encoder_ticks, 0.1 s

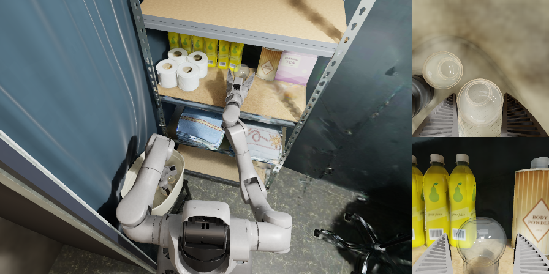R joints -14 3 -19 -103 14 -49 -38, 812 -132 683, 98 -17 -4, -17 -98 1, 116. L joints -43 -10 -160 -87 -133 -13 -22, 406 271 63, -4 -6 -100, -86 -50 7, 85. Camera -182 -8 1538, 56 3 -83, 6 -100 1
1889,2087,1828,878,2209,1490,1612,116,1558,1937,225,1060,540,1898,1797,85

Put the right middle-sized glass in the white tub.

1893,2086,1828,886,2210,1496,1616,116,1561,1939,224,1065,536,1902,1795,80
